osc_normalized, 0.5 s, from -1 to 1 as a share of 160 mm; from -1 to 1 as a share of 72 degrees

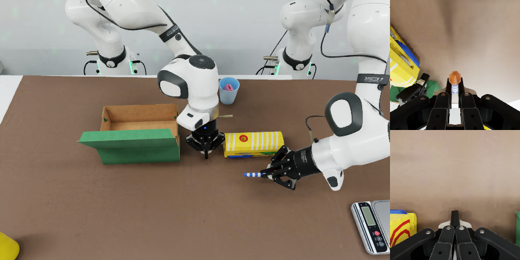R 523 0 23, 25 7 -97, 7 -100 -5, 0. L 629 173 90, -10 -69 -72, 99 -1 -12, 11. Camera 1064 -33 896, -59 -1 -81, -1 100 0

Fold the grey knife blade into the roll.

[-0.001, 0.000, 0.001, 0.000, 0.000, -0.002, 0.99, -0.299, -0.132, 0.251, 0.052, 0.118, -0.114, 0.99]
